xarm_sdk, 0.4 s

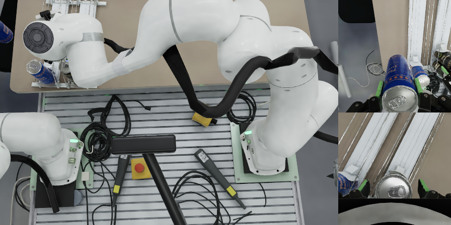R 289 291 123, 35 13 -93, 38 -93 1, 80. L 333 491 279, 0 -1 -100, -1 -100 1, 52. Camera -142 -24 992, 23 -2 -97, -5 -100 1
right.set_servo_cartesian([289.5, 291.0, 122.8, 179.5, -21.9, 22.2])
right.set_gripper_position(775)
left.set_servo_cartesian([332.8, 490.8, 279.5, 179.6, -0.2, -0.3])
left.set_gripper_position(504)

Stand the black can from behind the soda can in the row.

right.set_servo_cartesian([289.7, 291.1, 121.3, 179.8, -22.2, 22.1])
right.set_gripper_position(744)
left.set_servo_cartesian([332.8, 490.8, 279.3, 179.6, -0.1, -0.3])
left.set_gripper_position(121)
